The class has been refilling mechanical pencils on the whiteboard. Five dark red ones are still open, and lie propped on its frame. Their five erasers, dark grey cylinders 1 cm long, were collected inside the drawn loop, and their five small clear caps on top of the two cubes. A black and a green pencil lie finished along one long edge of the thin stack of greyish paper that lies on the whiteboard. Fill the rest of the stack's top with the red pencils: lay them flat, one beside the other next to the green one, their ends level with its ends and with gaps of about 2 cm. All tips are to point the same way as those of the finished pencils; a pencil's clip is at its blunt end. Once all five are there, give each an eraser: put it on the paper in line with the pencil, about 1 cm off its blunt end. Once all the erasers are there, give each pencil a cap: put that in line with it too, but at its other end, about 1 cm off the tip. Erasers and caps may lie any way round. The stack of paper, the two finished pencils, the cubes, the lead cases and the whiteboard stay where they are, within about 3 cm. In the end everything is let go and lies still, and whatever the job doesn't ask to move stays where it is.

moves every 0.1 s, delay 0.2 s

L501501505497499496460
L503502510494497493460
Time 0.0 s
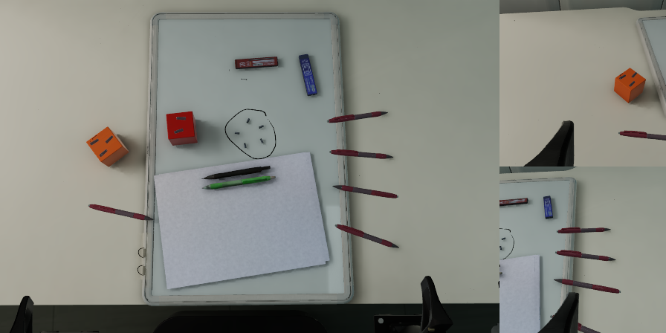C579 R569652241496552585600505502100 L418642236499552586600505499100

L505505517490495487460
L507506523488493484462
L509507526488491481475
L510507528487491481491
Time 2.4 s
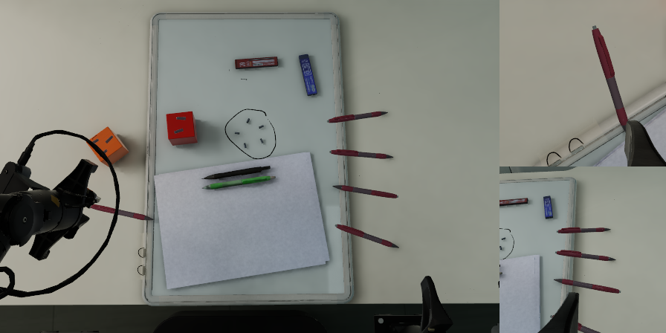C579 R569652241496552585600505502100 L433687270513598514547481587029

L507523502493489498500
L507524501492489498500
L506519501494491499500
L505516501495493499500
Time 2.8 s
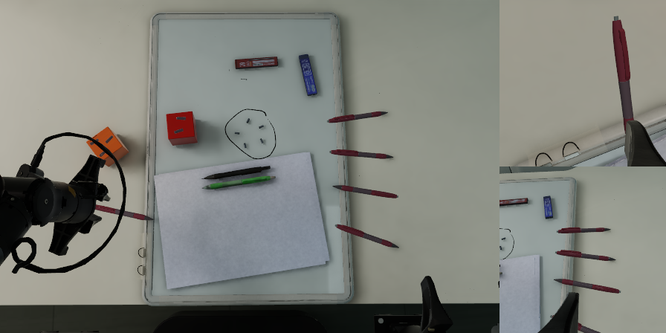C579 R569652241496552585600505502100 L434695270513599506535490593029

L505514501496494499500
L504513500496494499500
L504512500497494500500
L504512500497495500500
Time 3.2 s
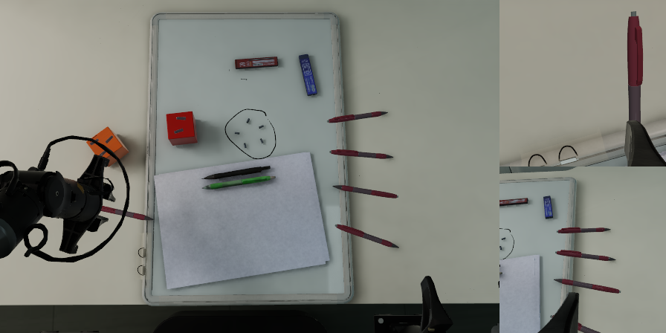C579 R569652241496552585600505502100 L435700270513599501529495596029

L504512500497495500500
L503511500497496500500
L503508500498497500500
L502505500
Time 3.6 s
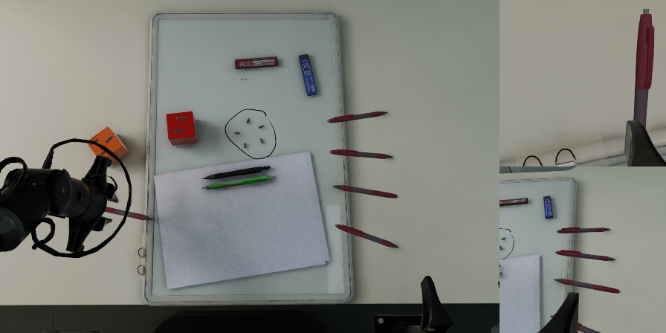C579 R569652241496552585600505502100 L436703270513599499524498597029

L502503500
L502503500
L502503500
L502503500
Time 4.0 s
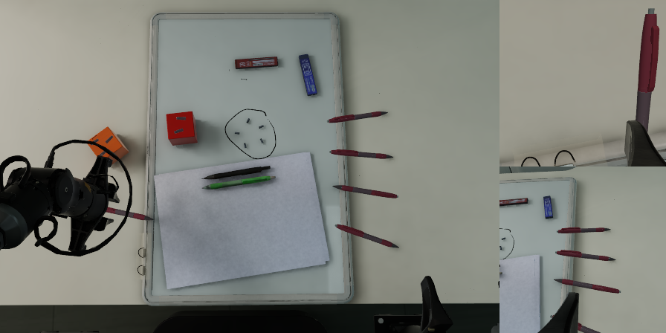C579 R569652241496552585600505502100 L436704270513599498523499597029

L502502500
hold
hold
hold
hold
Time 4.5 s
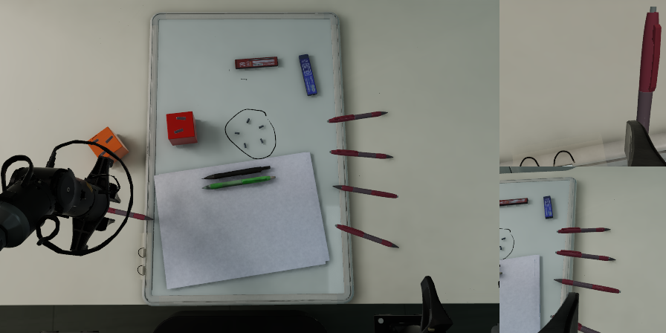C579 R569652241496552585600505502100 L436704270513599498522499598029

L502512499
L503525499
L503530498
L502529495
L501521495
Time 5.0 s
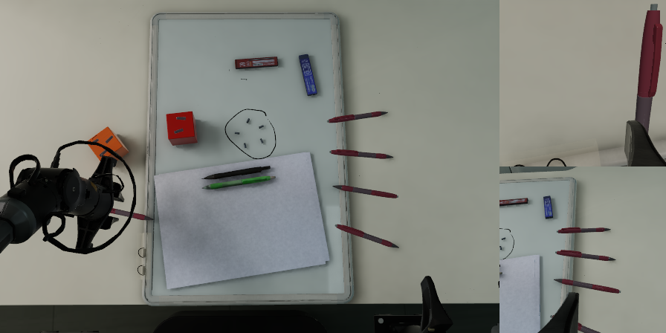C579 R569652241496552585600505502100 L437709271513599498521499598029

L500515496
L500510496
L499507496
L499503495499502500471
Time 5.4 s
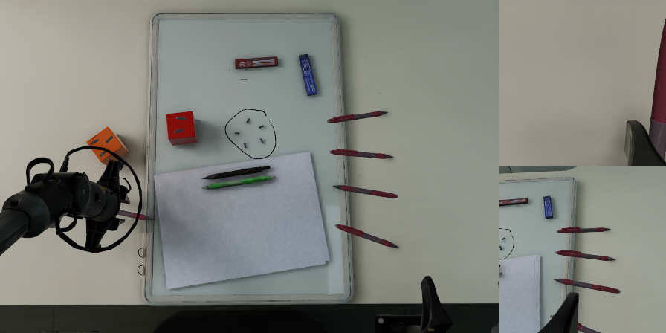C579 R569652241496552585600505502100 L438715271513599499520499598029

L499500494498502500471
L499487494498501500486
L498475495498501500493
L503464496500508500493
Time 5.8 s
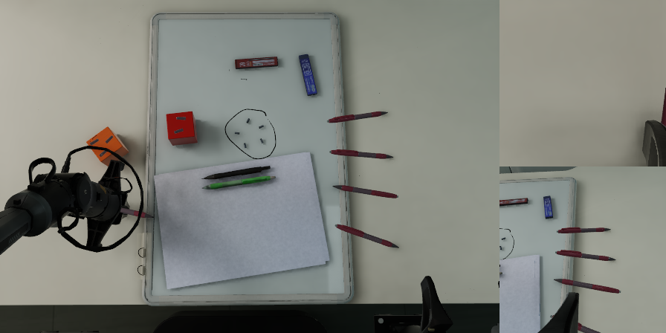C579 R569652241496552585600505502100 L438716271513599499521498598009

L507458498502516501493
L518463500502521502493
L527469500502524503493
L534478501502525503493
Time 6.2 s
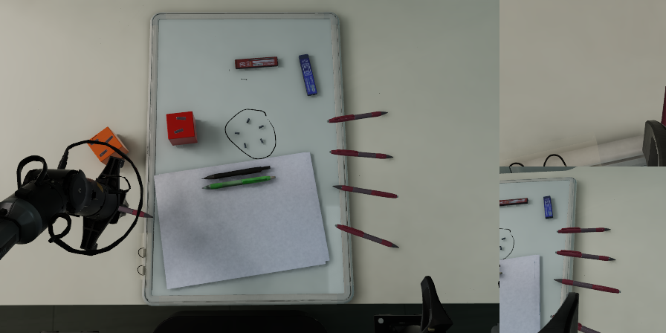C579 R569652241496552585600505502100 L441706271514599499528497596009

L536483502502525504493
L537488503502525504493
L537492502502524504493
L537496501501524504493
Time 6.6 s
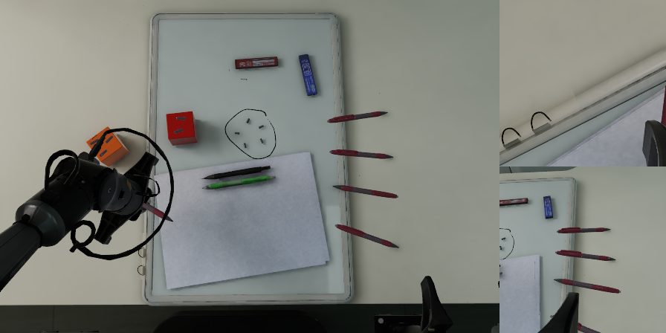C579 R569652241496552585600505502100 L453699273512599500552494585008

L537497502501524504493
L537497503501525505493
L536497503501525505493
L536497503501525505493
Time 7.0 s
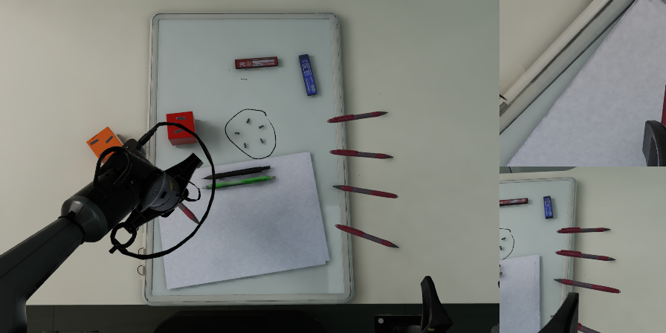C579 R569652241496552585600505502100 L468698274510599500571493570009

L536497503501525505493
L534497503501524505493
L530497503501522505493
L522498502500517505493
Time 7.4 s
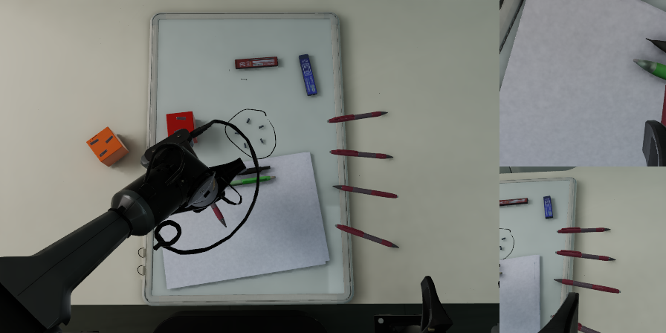C579 R569652241496552585600505502100 L482697276508600500587493549009

L516498502500515505493
L512498502500513504493
L510498501500512504493
L508498501500510504493
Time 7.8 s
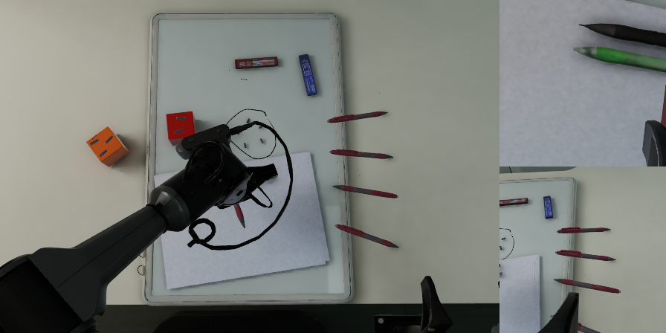C579 R569652241496552585600505502100 L492697276506600499594495533009

L504498501500507504493
L499498500501528503493
L495498500502550503493
L494498500502568503493
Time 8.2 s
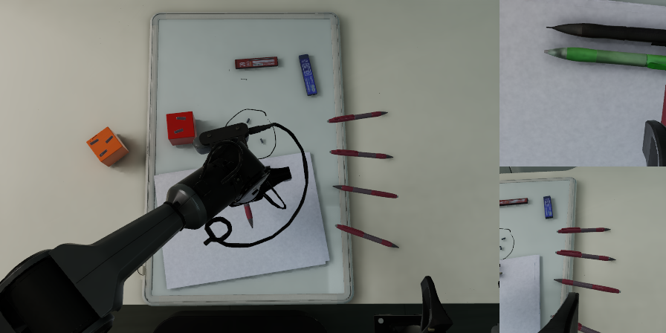C579 R569652241496552585600505502100 L496697277505600499597496523009

L494498500502573502493
L495498498501574502493
L494499498500574502493
L494498498500574503493
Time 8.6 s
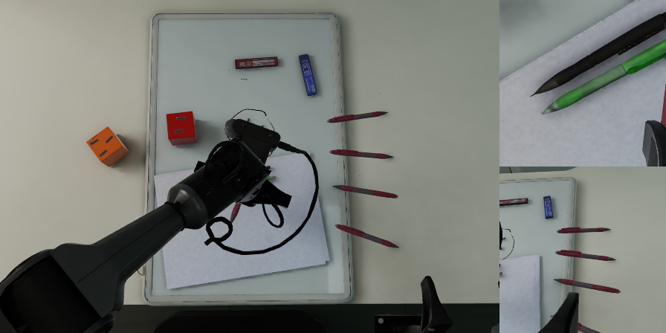C579 R569652241496552585600505502100 L497697277503600500589497455009

L494498498500574503493
L494501499500550502493
L495504499499526501493
L495507499499508501493
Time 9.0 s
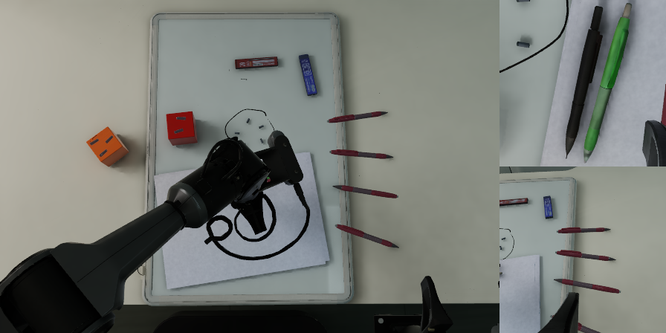C579 R569652241496552585600505502100 L496697276501600499529499404009

L495509499
L494509499
L495506501
L496503501
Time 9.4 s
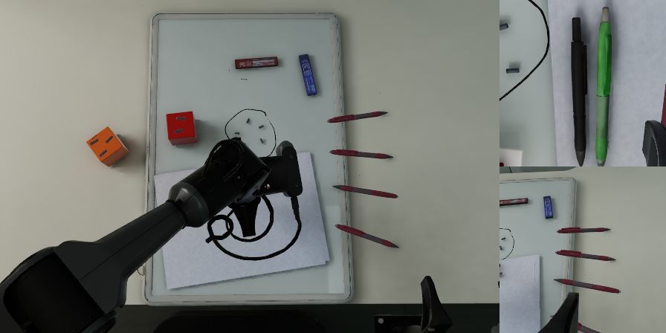C579 R569652241496552585600505502100 L496699276500600498515498401009

L496501501
L496501501
L496501501
L496501501
L497500500
L498500500
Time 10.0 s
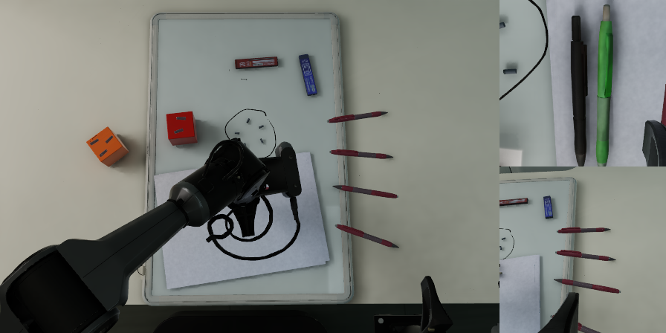C579 R569652241496552585600505502100 L495700276500600498515498401009

hold
hold
hold
hold
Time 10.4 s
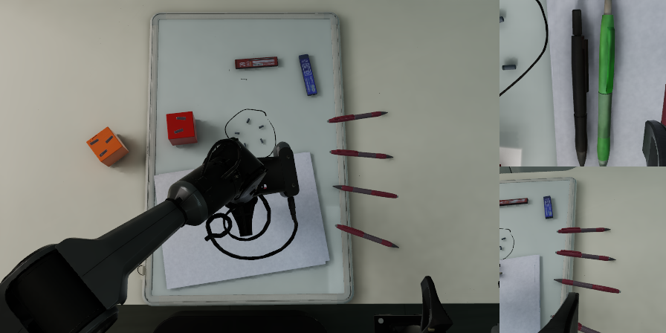C579 R569652241496552585600505502100 L494700276499600498515498401009

L501508499
L502516498
L502521498
L501518498
L501516498
L502513498
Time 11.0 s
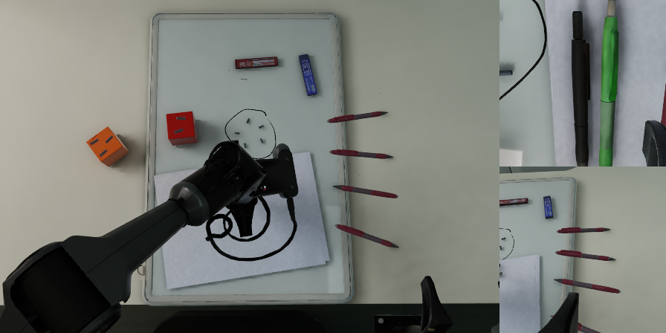C579 R569652241496552585600505502100 L495704276500600498515498401009

L502513498
L501513497
L501510497
L501509497
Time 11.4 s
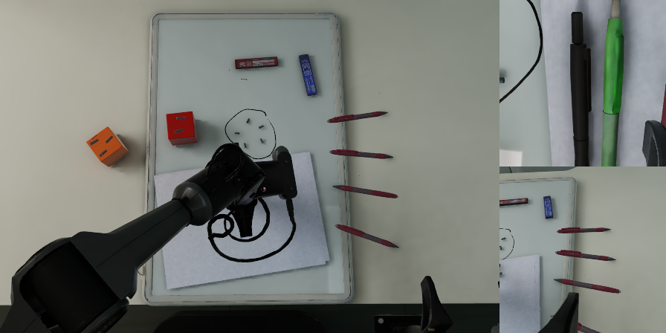C579 R569652241496552585600505502100 L495708276500600498515499401009

L501510497
L501509497
L501508497
L501507498
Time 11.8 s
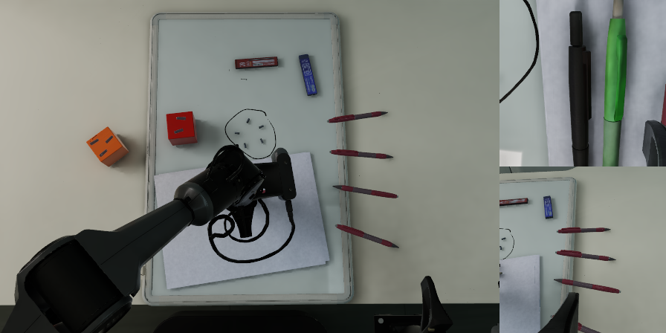C579 R569652241496552585600505502100 L495710276500600499515499401009

L502505498
L501504498
L501503498
L502502498
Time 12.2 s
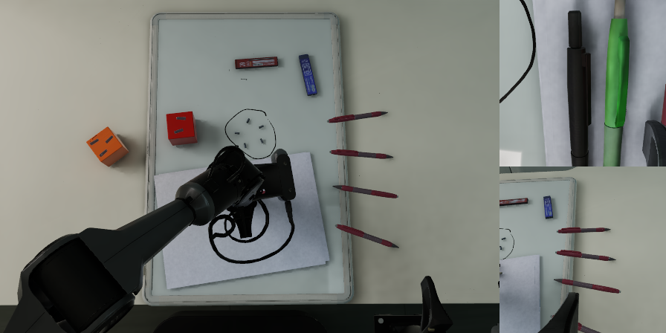C579 R569652241496552585600505502100 L495712276500600498515498401009

L501502498
L501502498
L502501498
L502500499
L501500499
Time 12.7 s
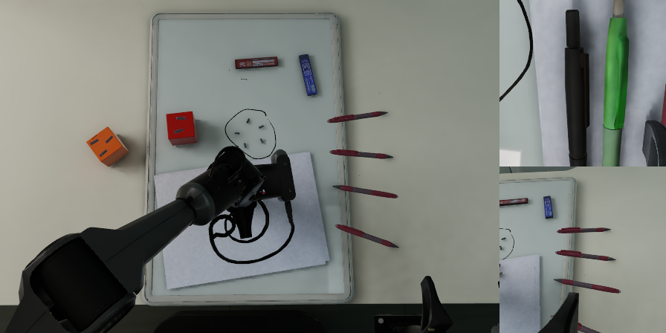C579 R569652241496552585600505502100 L495712276499600498515498401009

hold
hold
R498502503497502504460 L500498501499500500515
R497504507495503508460 L500497500499500500515
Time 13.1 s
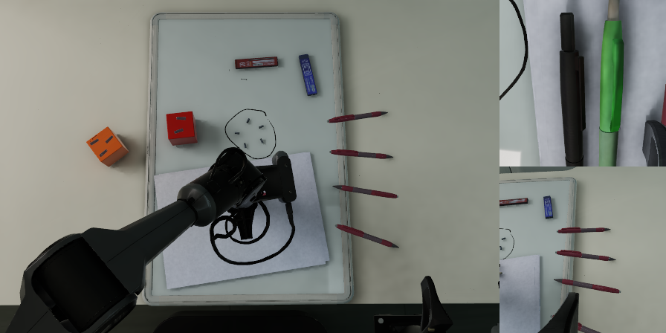C579 R569652241496552585600505502100 L495712275499600498515498401009

R494507512491506514460 L499485500499499500511
R493508516489509517462 L498474500
R491510519488510519474 L490465499500495500500
R491511519487511519490 L482458498500492500500
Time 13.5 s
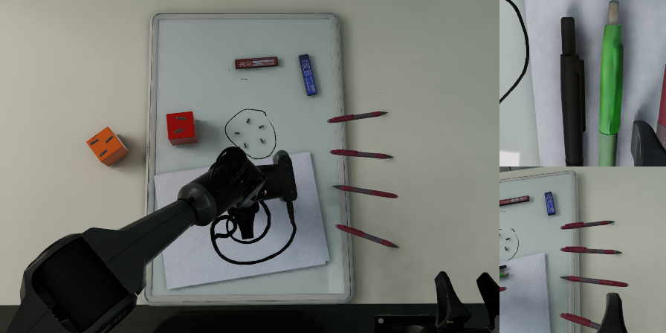C579 R568653243494557582599514497046 L495712275500600497515497401022

R491513519487512519500 L470464496500490500518
R491513518487513519500 L459474493499489501518
R492514517487514518500 L453483491499489502510
R492515517486514518500 L453488491499489501500
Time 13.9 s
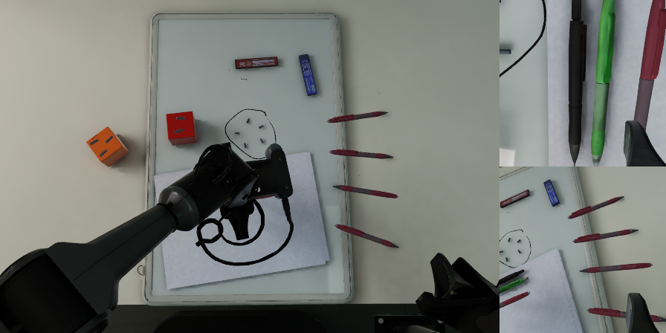C579 R565657248490567573593533482028 L491701275501600498521498402035

R492517516486515517500 L455490492500489500500
R492518516486516516500 L456492494501489499500
R493518515486516515500 L456492494501489499500
R495519514486516513500 L456493494501490499500
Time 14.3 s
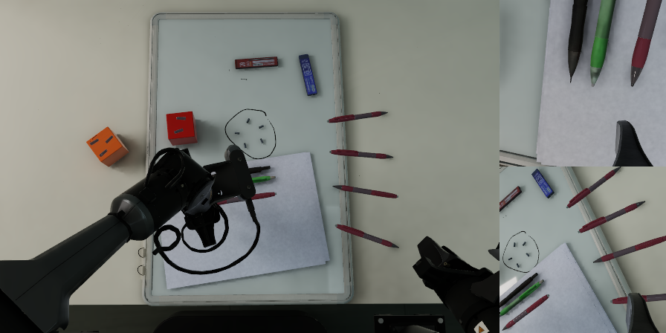C579 R563661252487575565582545465028 L477698271499600496530497405040

R495521513487516512500 L457493494501490499500
R494521512487518513500 L457493494501490499500
R494522511486519513500 L457493494501491500500
R493523510486518512500 L456493493501491500500
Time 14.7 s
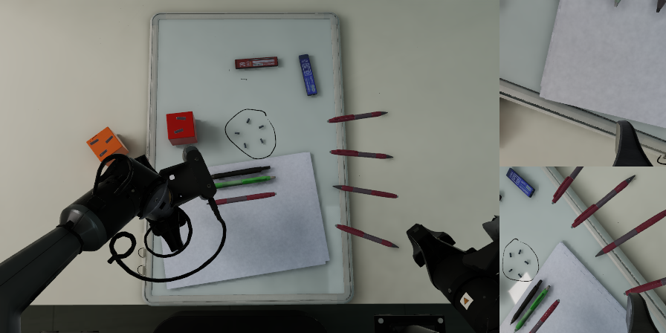C579 R561667257485583554565549442028 L461696269500600496543496410040

R493524508486518511500 L456493493501491500500
R493524508486519511500 L456494492501491500500
R494525506485519510500 L456494492501491499500
R494526505485519509500 L456494492501491499500
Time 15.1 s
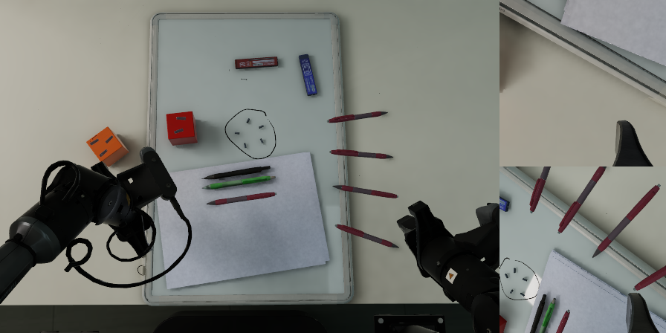C579 R559674260484588544544546423028 L447694266500600496553497415040

R495526504486520508500 L456494492501491500500
R495526503486521508500 L457494492501491500500
R495527501486521507500 L457495491501491500500
R496528500485521506500 L456495490500491500500
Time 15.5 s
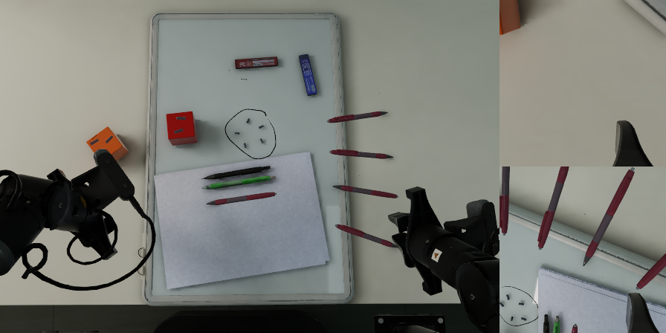C579 R557682262483593533521536409028 L433693264501600497562497421040

R497520499490514504500 L470496491500494500500
R497520498490514503500 L474496491500494500500
R497520497490514503500 L476496491500494500500
R498518497491513503500 L478497492499495500500
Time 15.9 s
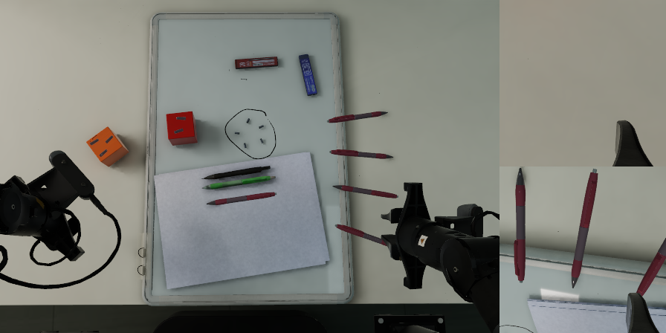C579 R556690262483596522501523403028 L421692263501600498569498428040

R498518496491514502500 L481497492499495500500
R498519496491513502500 L484497492498496500500
R499518495491513501500 L486497491498496500500
R499515495492510501500 L490498492498497499500
